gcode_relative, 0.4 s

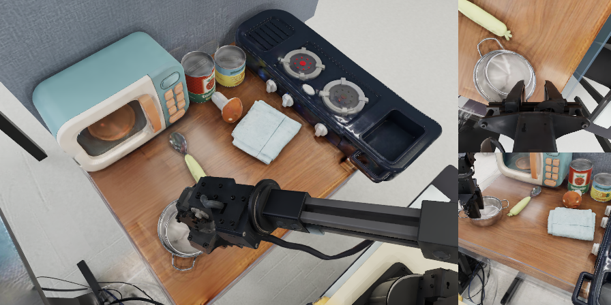R 252 148 67, -1 0 -100, -89 -45 0, 31. Camera 154 198 545, 36 -29 -89, -61 -79 1

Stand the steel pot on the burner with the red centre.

G91 G1 X-0.6 Y-1.4 Z-15.7 A0.1 B-0.2 C0.0 S30.5
